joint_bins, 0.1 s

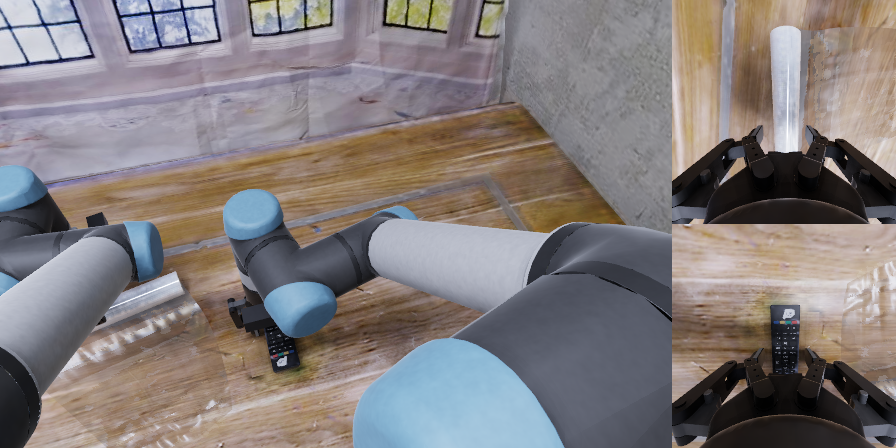R joints -166 -64 106 -131 -90 -166, 523 15 42, -2 -1 -100, 1 100 -1, 64. L joints -186 -60 96 -126 -90 73, 644 314 60, 0 0 -100, -98 -18 0, 66. Camera 110 30 793, 61 -18 -77, -29 -96 0

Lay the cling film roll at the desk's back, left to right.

126 121 128 135 128 125 191 128 130 129 125 128 127 198
